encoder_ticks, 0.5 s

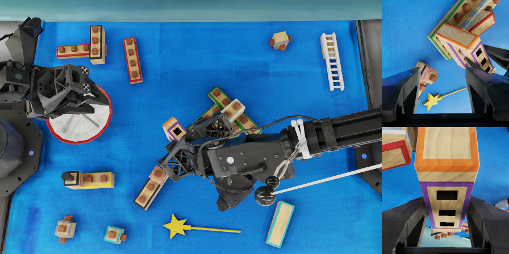R joints 8 19 4 -30 55 -108, 11 27 113, 38 32 -87, -66 75 -2, 31. L joints 14 -41 53 -1 37 -85, 60 193 196, 15 -64 -76, 11 -75 65, 43. Camera -174 -5 791, 30 2 -95, 2 -100 -2
2145,2267,2090,1706,2669,816,31,2209,1587,2646,2031,2471,1080,43

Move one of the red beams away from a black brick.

2149,2263,2088,1704,2664,815,0,2209,1587,2646,2031,2471,1080,44
